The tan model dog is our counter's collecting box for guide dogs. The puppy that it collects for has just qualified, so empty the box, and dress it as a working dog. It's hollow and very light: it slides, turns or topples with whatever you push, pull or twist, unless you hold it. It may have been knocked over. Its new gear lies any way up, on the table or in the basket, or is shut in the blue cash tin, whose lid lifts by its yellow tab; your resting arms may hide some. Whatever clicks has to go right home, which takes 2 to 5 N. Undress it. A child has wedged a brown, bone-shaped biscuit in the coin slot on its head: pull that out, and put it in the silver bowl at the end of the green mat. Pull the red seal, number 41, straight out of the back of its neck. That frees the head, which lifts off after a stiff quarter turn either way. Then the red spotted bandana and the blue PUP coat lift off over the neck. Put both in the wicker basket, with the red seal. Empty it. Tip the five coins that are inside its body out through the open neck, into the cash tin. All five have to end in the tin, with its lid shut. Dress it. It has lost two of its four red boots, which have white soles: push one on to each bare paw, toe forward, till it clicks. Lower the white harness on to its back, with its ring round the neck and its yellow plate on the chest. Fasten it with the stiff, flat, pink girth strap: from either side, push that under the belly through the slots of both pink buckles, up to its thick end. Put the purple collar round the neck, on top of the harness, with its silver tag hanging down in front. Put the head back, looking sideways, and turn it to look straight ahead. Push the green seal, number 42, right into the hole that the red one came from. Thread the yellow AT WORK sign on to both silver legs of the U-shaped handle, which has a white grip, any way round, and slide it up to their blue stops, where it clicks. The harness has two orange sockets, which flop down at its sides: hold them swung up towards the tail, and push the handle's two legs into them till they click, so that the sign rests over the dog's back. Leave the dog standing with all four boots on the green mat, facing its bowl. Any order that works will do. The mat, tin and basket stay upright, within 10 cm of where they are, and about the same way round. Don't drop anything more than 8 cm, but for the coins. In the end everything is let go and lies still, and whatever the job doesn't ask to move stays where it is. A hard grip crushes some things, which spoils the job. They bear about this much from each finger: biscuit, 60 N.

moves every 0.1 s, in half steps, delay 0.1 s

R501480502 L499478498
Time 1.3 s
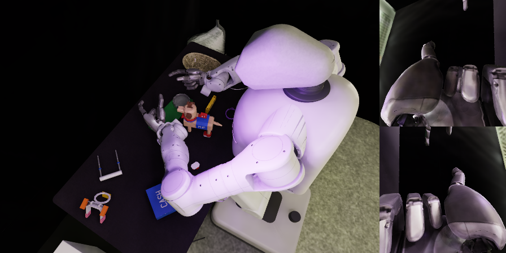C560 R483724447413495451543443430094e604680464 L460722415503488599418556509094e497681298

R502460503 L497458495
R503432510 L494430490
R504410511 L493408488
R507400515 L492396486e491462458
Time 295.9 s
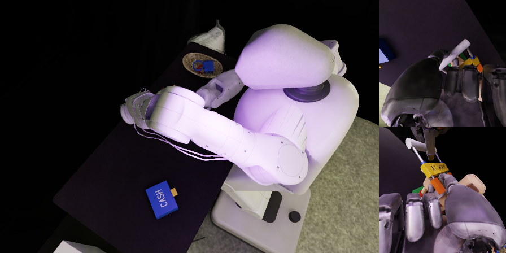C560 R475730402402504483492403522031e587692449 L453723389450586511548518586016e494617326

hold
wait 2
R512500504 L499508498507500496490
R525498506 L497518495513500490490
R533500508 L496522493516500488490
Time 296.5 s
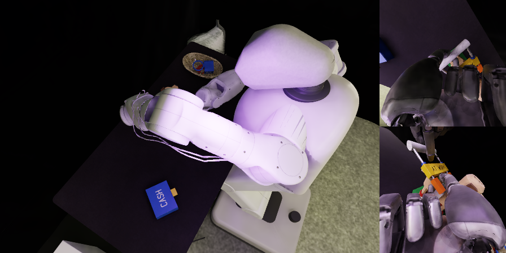C560 R478729403402504483493403521031e589692450 L453725389453587515549512587016e493619325

R537500508 L497524495519500489490
R532500507 L498520497515498491490
R525500506 L499516498511498491490
R514500503e506490510 L497508499506500494490
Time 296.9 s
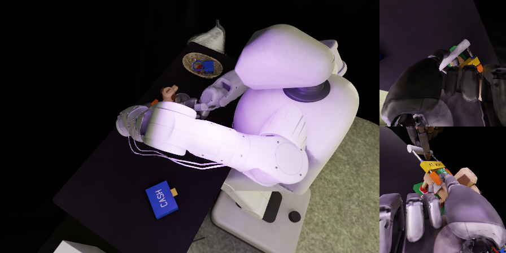C560 R485729404402504483492403521031e593692453 L452729388460588525549498587016e490624322

Re498490508
hold
hold
hold
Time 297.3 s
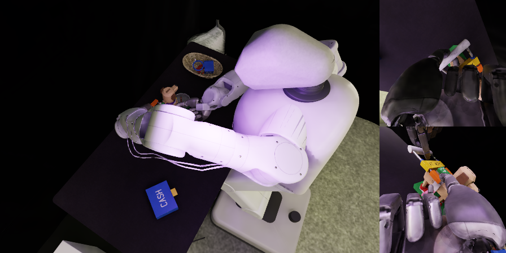C560 R485729404402504483492403521031e594691454 L452729388461588525549497587016e490626321

L500500500500500500522
L500500500500500500522
L500500500500500500516
hold
hold
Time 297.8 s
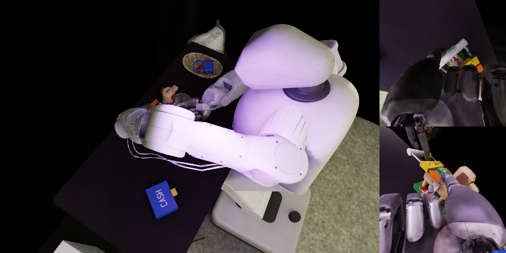C560 R485729404402504483492403521031e594691454 L452729388461588525549497587033e490625321

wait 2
R507500496 L507484496
R515500493 L513468490
R522500489 L510454489
R525500487 L508444493
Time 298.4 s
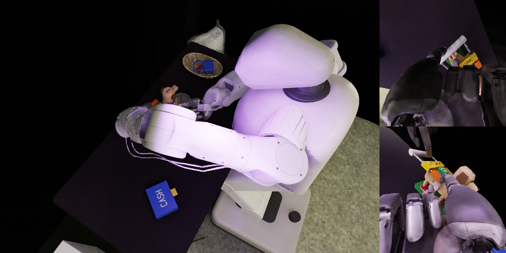C560 R488729402402504483493403521031e596691454 L454723387461588526549496587033e491621318

R525502487 L496442500e509472469
R523502488 L485444507e504484472
R520502490 L486454508
R516502492 L490464506
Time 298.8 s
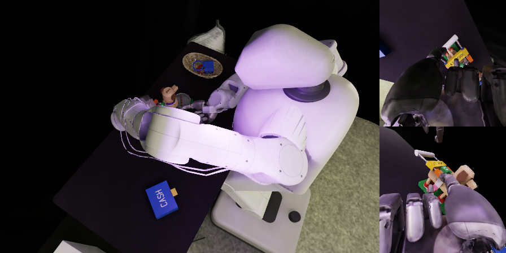C560 R493729400402504483493403521031e598692454 L453711388461588525549497587033e493616314

R510502497 L495482503
L500496500
hold
hold
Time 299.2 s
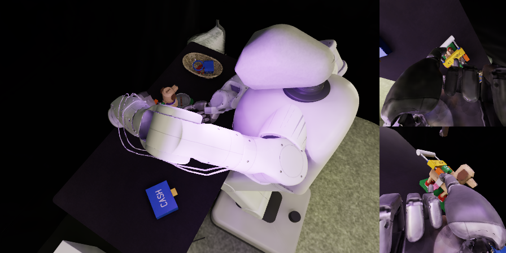C560 R494729400402504483493403521031e599693454 L452709388461588525549497587033e493614313

hold
hold
hold
hold
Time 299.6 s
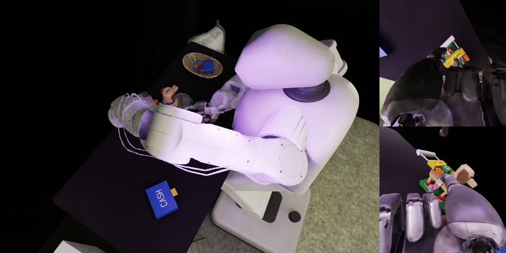C560 R494729400402504483493403521031e599693454 L452709388461588525549497587033e493614313

hold
hold
hold
hold
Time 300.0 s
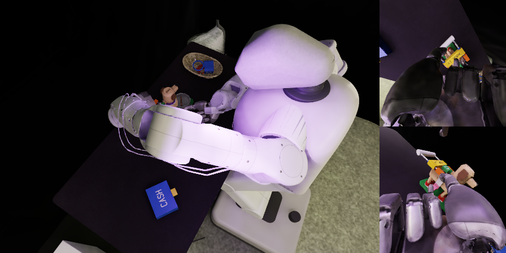C560 R494729400402504483493403521031e599693454 L452709388461588525549497587033e493614313

hold
hold
hold
hold
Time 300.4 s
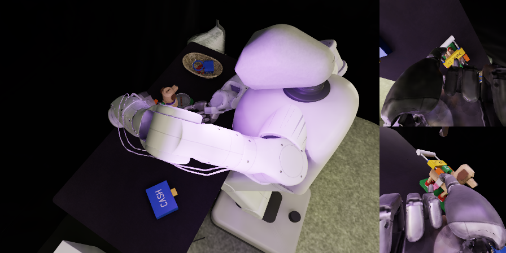C560 R494729400402504483493403521031e599693454 L452709388461588525549497587033e493614313

done
